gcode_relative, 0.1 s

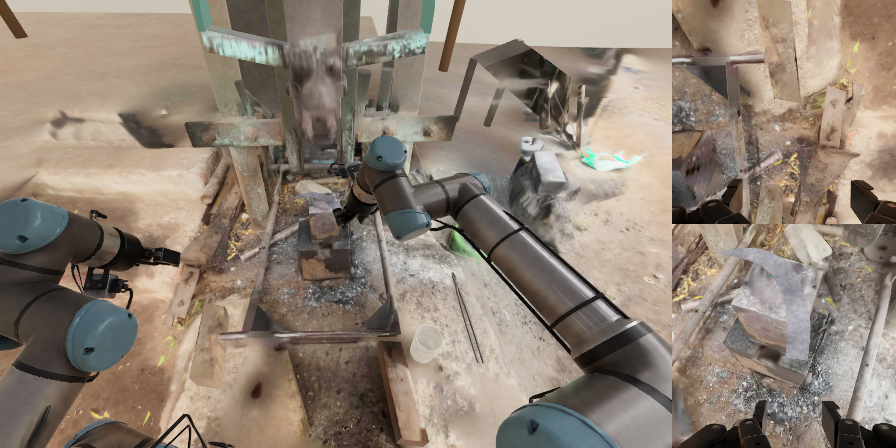R 543 -15 376, 33 16 -93, 42 -91 -1, 49. L 371 440 411, 47 -1 -88, 1 100 -1, 88. Camera -44 30 961, 70 0 -71, 1 -100 1

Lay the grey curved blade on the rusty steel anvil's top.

T1 G91 G1 X0.3 Y-0.4 Z0.4
